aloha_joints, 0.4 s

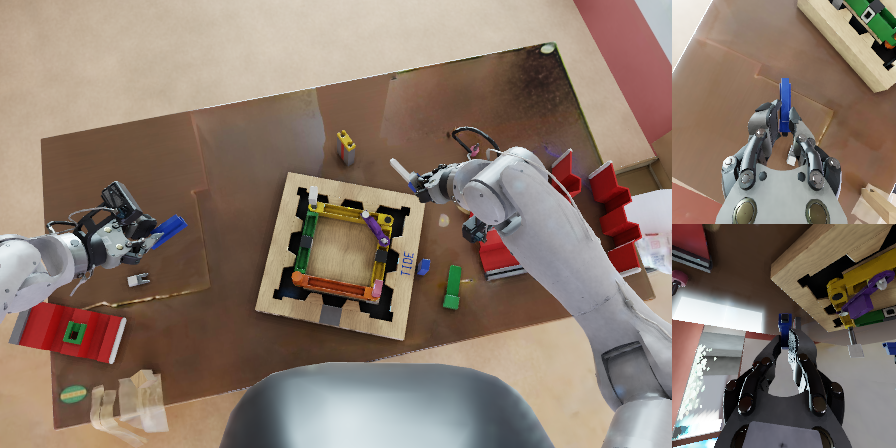R joints -29 -53 30 -84 149 3 -63, 536 -134 124, 35 33 -88, -68 74 1, 10. L joints -11 -15 46 -87 26 -28 9, 422 369 107, 47 -54 -70, -76 -66 0, 10. Camera 190 16 1005, 28 1 -96, 4 -100 0
[-0.193, -0.257, 0.806, -1.519, 0.454, -0.484, 0.155, 0.08, -0.499, -0.926, 0.524, -1.457, 2.608, 0.052, -1.103, 0.08]

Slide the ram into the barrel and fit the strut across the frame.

[-0.210, -0.335, 0.792, -1.564, 0.489, -0.503, 0.136, 0.00, -0.521, -0.860, 0.514, -1.557, 2.637, 0.167, -1.098, 0.00]
